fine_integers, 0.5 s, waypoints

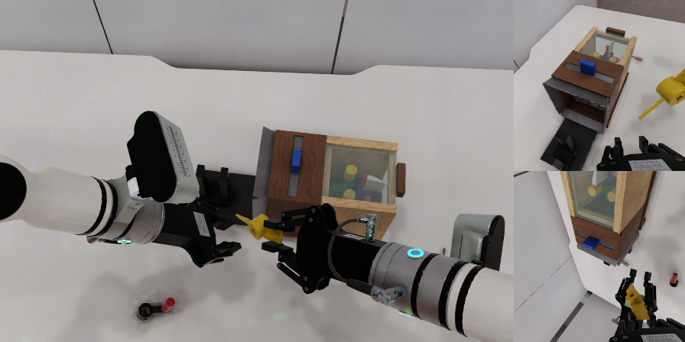R 300 39 223, 41 74 -53, -82 4 -57, 19. L 338 100 116, 18 -57 -80, -94 -35 4, 29. Camera 94 51 776, 46 2 -89, 4 -100 0
29961,3907,22308,-16775,13275,1983,1913,33803,9962,11586,21910,-15010,7007,2874

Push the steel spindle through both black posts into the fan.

36665,9187,15073,-14140,19335,-399,701,37568,18397,8797,27358,-8905,6594,2897
